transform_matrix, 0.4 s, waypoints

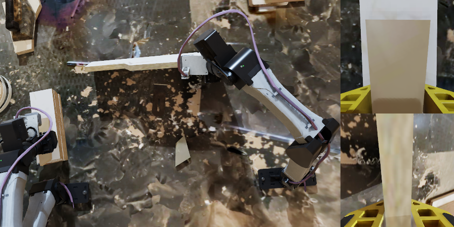R 371 -126 237, 45 13 -88, 89 2 46, 17. L 191 428 100, 37 5 -93, 13 -99 0, 44. Camera 51 10 1073, 20 -1 -98, -7 -100 0
right matrix: -0.078 0.888 0.452 0.371 0.991 0.019 0.134 -0.126 0.110 0.459 -0.882 0.237; gripper: 0.017
left matrix: 0.919 0.126 0.373 0.191 0.116 -0.992 0.049 0.428 0.377 -0.002 -0.926 0.100; gripper: 0.044

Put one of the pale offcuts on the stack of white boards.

right matrix: -0.078 0.888 0.453 0.371 0.991 0.019 0.133 -0.126 0.109 0.459 -0.882 0.237; gripper: 0.000
left matrix: 0.919 0.125 0.374 0.191 0.116 -0.992 0.049 0.428 0.377 -0.002 -0.926 0.100; gripper: 0.067
